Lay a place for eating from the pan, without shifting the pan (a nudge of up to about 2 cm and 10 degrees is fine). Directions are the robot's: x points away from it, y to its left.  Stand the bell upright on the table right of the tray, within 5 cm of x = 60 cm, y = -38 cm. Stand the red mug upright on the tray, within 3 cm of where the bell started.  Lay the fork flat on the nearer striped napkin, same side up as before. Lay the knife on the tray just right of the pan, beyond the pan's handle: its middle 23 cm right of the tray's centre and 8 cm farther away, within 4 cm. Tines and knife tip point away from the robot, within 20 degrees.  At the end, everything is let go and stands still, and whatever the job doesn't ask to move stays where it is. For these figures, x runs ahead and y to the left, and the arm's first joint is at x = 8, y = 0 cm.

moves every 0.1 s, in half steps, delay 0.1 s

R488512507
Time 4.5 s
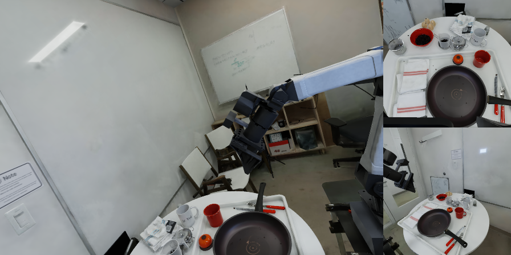C512 R516578399433569527537499593075

R474526514500502500500
R447554530499504498500
R426586541498504493500
R406616555496506491500
R397628567498510493500
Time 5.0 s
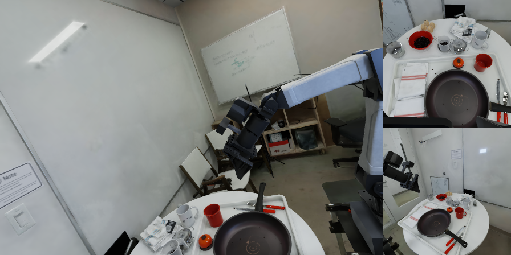C512 R505587404434570527537499593075

R389628571499510496500
R382622574500512498500
R377610578501512502500
R372600581502514507500
R376600582502514507500
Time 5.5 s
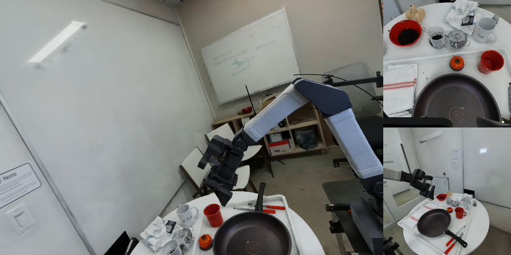C512 R484613416440575528541499591075

R381608581501514502500
R388618577500514500500
R393624572499512496500
R410624564498512493500
R426624558496512493500
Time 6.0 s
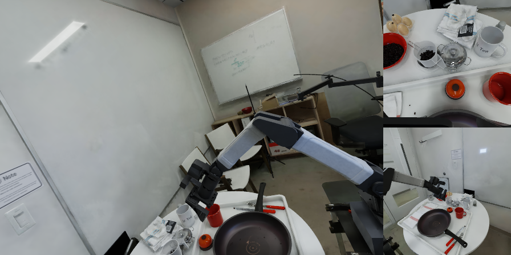C512 R457633431439572532546500589075

R459620541495512488500
R480618530493510486500
R504610516494508484500
R517600506494506484500
R527582501494506484500
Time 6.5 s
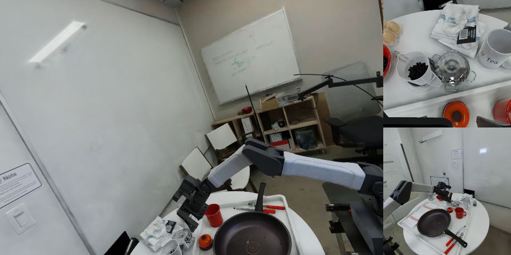C512 R446648437440572534549500587075

R524566502495506488500
R522552503496504491500
R520546503496504491500
R520546503496504491500
R520546503496504491500
R520546503496504491500
R520546503496504491500
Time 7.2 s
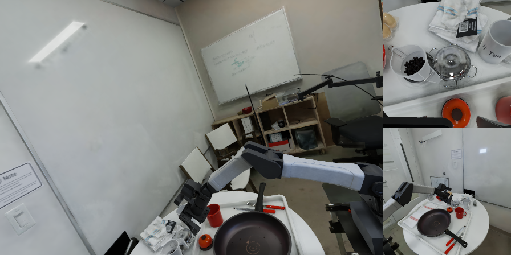C512 R447651437441574533549500587075

R520542501498504491500
R516530500498504493500
R511514499
R505506497
R505506497
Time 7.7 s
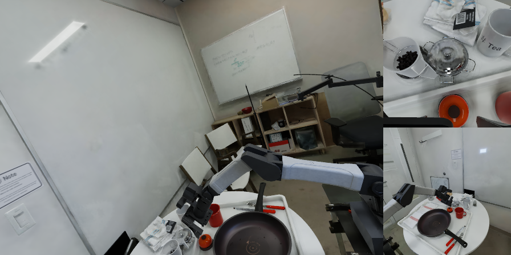C512 R449655437444575534551499586075

R505504497
R505504497
R505504497
R503504497
R503504497
hold
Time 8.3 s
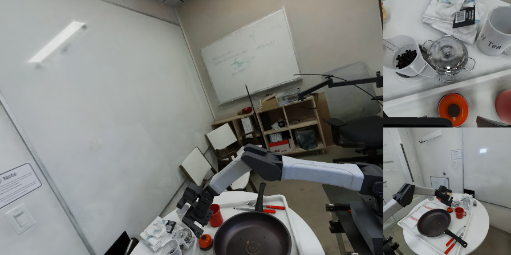C512 R449656437444576534551499586075

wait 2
R498496500
R498496500
R498496500
R498496500
R498496500
R498496501
R490510508
R484526515
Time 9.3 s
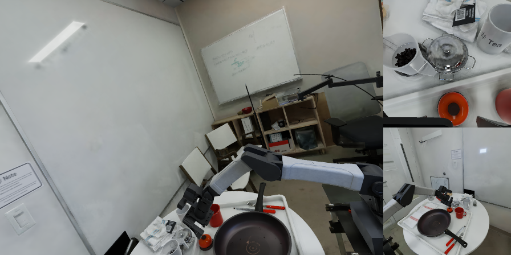C512 R450657437445576533551499586075

R479540519
R483554518
R497556514
R502554509
R503540505
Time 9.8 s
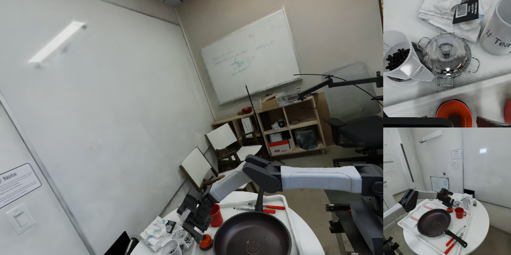C512 R447667439445577533551499586075

R496526507
R492512508
R487502509504500507500
R485498511504500507500
R485502511504500507500
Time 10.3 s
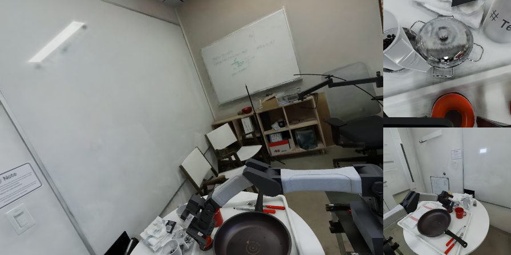C512 R448671438447578533551499586075

R489504510502500507500
R489504510502500507500
R487500509502500507500
R490500508503500505500
R492500508
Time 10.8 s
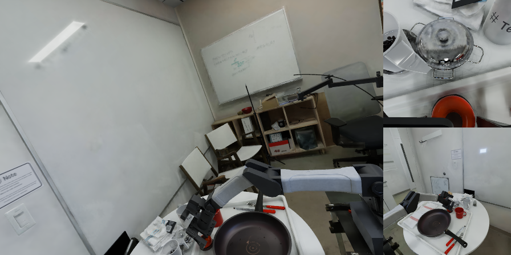C512 R448672439446578533551499586075

R492500508
R490498508
R492494508
R492490506
R495492505
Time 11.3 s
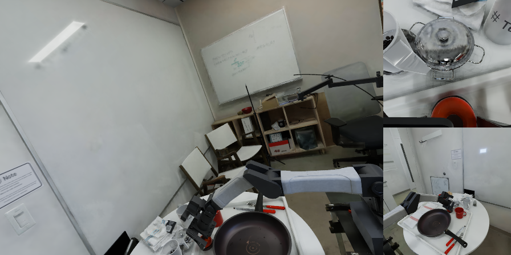C512 R448673439445577534551499586075

R497492503
R498494501
hold
hold
hold
R500498500500500500460
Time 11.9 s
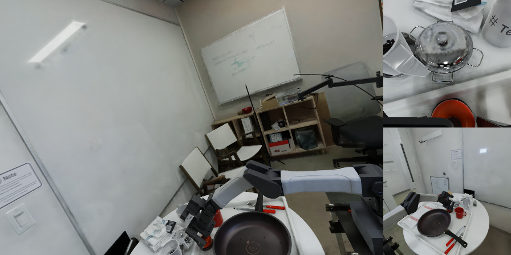C512 R447672440445576534552499586075

R500498500500500500460
R500498498500500500460
R500498498500500500460
R500500498500500500460
hold
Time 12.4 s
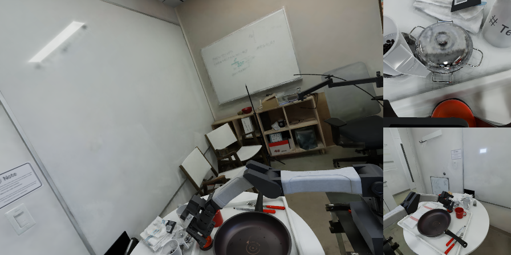C512 R447672440445576534552499586062

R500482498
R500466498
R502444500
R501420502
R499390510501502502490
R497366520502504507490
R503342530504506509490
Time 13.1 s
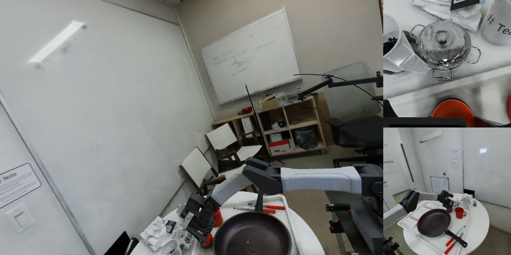C512 R449666439447578533552499585062

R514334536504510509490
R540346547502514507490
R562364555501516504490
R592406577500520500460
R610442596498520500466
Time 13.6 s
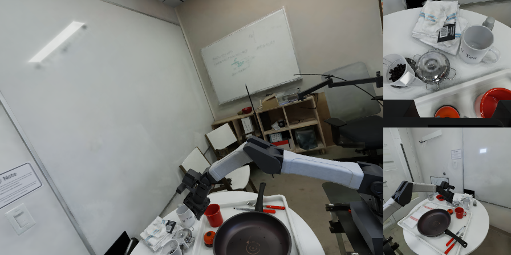C512 R456640449446574539558499581013

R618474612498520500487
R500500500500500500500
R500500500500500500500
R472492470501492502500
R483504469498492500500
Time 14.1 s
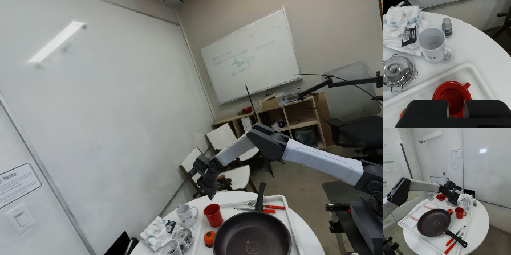C512 R467639461451575545566498575000

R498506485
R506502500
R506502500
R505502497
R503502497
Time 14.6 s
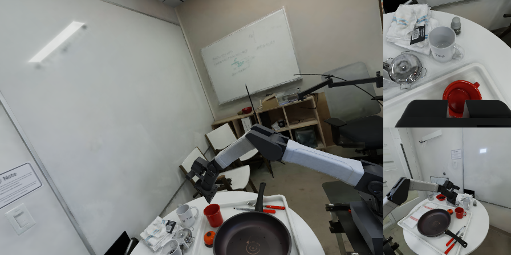C512 R466640459451575544565498576000

R501498496
R499496498
R499496498
R488502481496496499540
R479510462495492497540
R462524431492486492540
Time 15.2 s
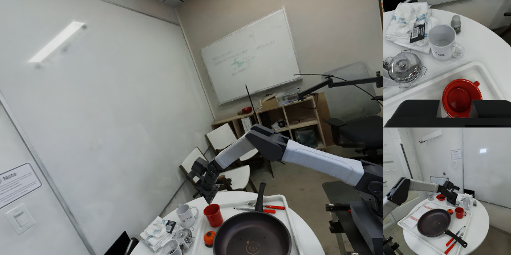C512 R467640459451576543565499576030

R446536404490480489540
R438558394490478489527
R450584397489480487516
R478596431489488485500
R499592465491496487500
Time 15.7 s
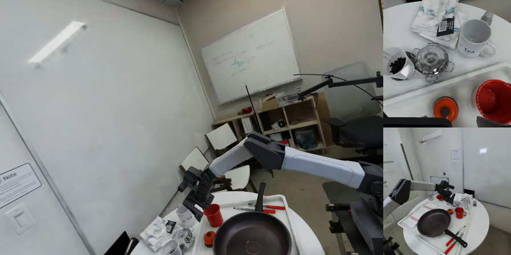C512 R455646440448579533553500585075

R508566492494500492500
R505542505
R500526506
R499522504
R498522501
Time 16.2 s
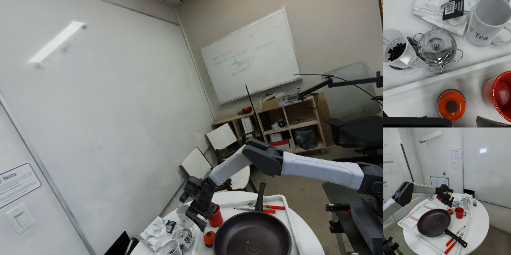C512 R457652440451581531553500585075

R496522499
R498522500
R498522500
R498520500
R498514500
R496504501
R493492502
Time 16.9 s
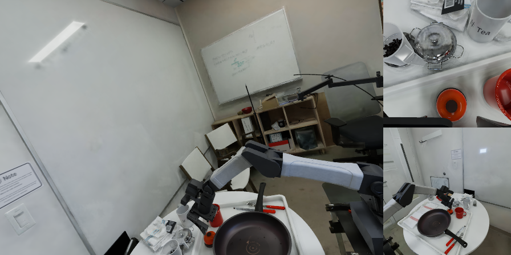C512 R457657440452582531553499585075

R493488502
R496492501
R498496500
R500496500
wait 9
R493512504
R486528507
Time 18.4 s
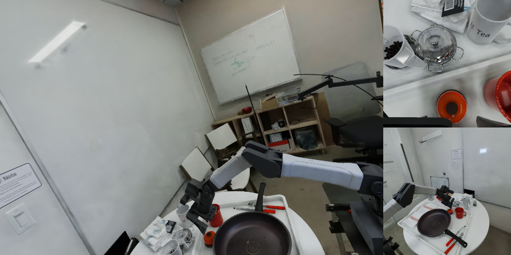C512 R456656440451581531553500585075

R483548510502500499500
R492574506
R509590496497500489500
R520594493495500488500
R523576491497500489500
